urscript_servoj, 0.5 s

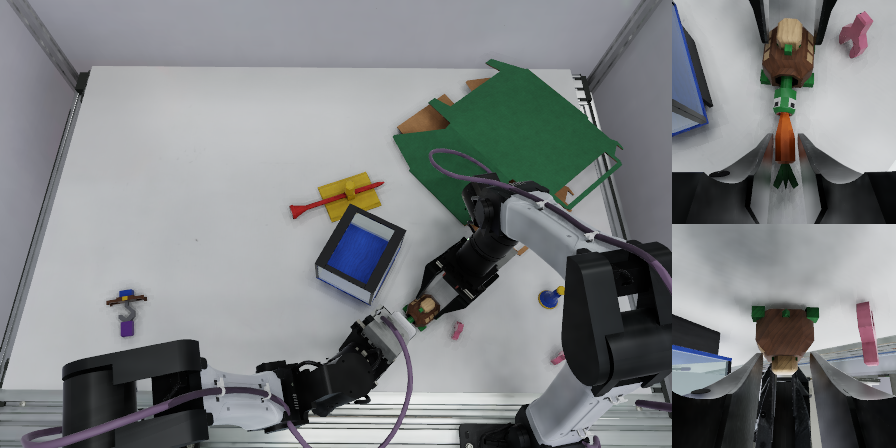R joints 10 107 64 -59 -21 57, 230 -176 46, -27 32 -91, -76 -64 0, 41. L joints -77 108 38 43 -27 -11, 164 -94 32, 61 -67 -42, -75 -67 -1, 16. Camera 1 -7 860, 42 0 -91, 1 -100 0
servoj([0.1730, 1.8599, 1.1092, -1.0376, -0.3676, 0.9879]) # right
rq_move(139) # right
servoj([-1.3447, 1.8865, 0.6571, 0.7493, -0.4688, -0.1986]) # left
rq_move(211) # left

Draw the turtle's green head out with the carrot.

servoj([0.1730, 1.8489, 1.1092, -1.0390, -0.3676, 0.9879]) # right
rq_move(136) # right
servoj([-1.3496, 1.8774, 0.6448, 0.7332, -0.4629, -0.2027]) # left
rq_move(255) # left
